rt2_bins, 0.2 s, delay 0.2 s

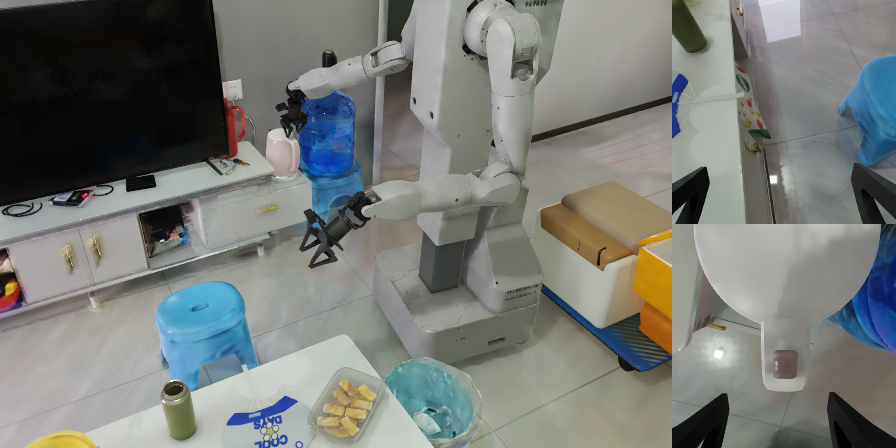R 355 -764 126, 7 -16 -99, -92 -40 0, 60. L 604 264 250, 79 3 -62, -4 -99 -11, 89. Base. Camera 976 1543 1270, -28 -78 -56, -94 34 0

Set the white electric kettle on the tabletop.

0 132 120 120 126 127 129 95 128 128 128 128 128 128 3 128 128 128
